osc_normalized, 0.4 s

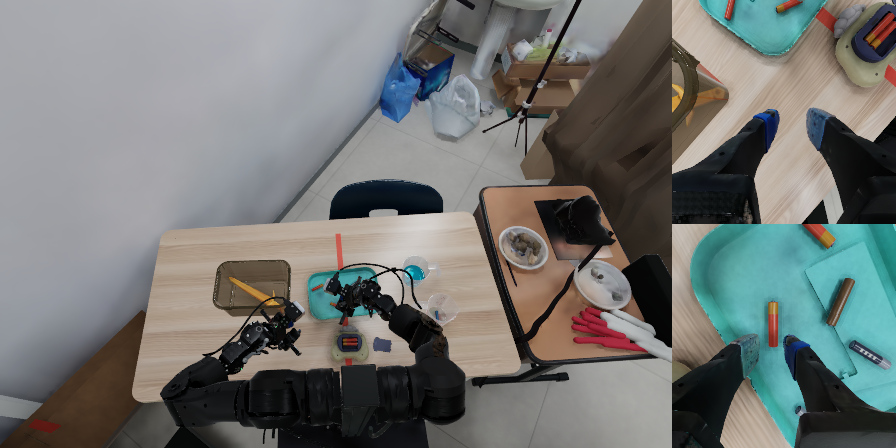R 336 14 36, 18 39 -90, 90 -43 -1, 20. L 232 151 128, 34 -41 -85, -76 -65 0, 23. Camera -109 45 1244, 53 -2 -85, -4 -100 0

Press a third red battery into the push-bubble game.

[0.000, -0.005, 0.000, 0.003, -0.003, 0.009, 0.57, 0.000, 0.000, 0.000, 0.000, 0.000, 0.000, 0.48]
